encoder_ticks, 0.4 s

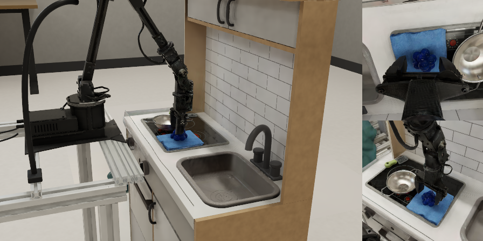R joints -2 16 41 2 35 1, 243 -6 101, -3 0 -100, 8 100 0, 56. Camera -100 -1027 513, 31 89 -34, 95 -33 1
2025,2235,2518,2074,2441,2059,56

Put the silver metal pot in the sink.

2182,2191,2465,1969,2544,2316,49
